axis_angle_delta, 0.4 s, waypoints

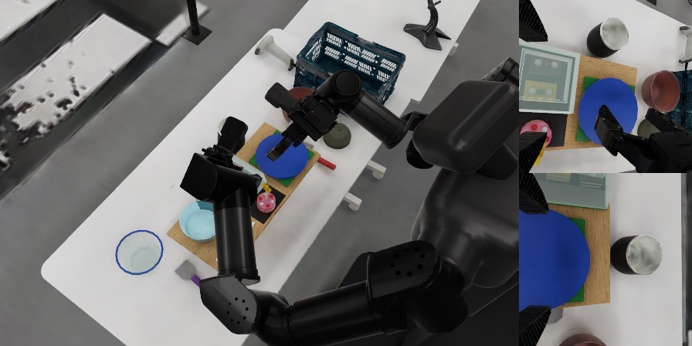R 480 -135 162, 42 -1 -91, -3 -100 0, 102. L 509 30 220, 8 -56 -82, -100 -9 -4, 102. Camera 91 552 1332, 28 -42 -86, -83 -55 0

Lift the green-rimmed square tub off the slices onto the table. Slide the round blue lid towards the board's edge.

right position: 0.1 -0.1 -0.1; rotation: -0.85 0.42 0.31 0.4
left position: 2.2 -1.2 -0.3; rotation: 0.52 0.23 -0.82 8.6
